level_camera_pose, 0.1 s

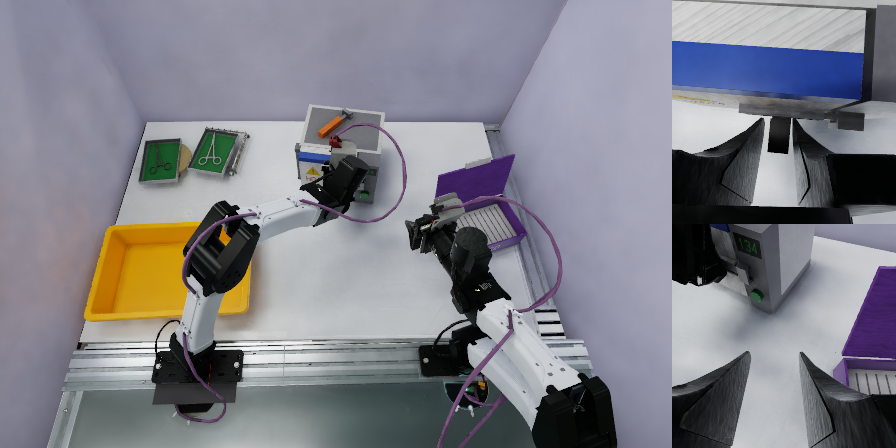R 201 790 462, -37 18 91, 93 1 37, 44. L 17 853 607, 4 52 85, 100 2 -6, 26. Camera 956, 1 87 49, 100 -1 0
R550698366463518591593501537044 L504713402504552585600502494026

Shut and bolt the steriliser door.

R551698366464518592593501536044 L506712400510553584599501488026
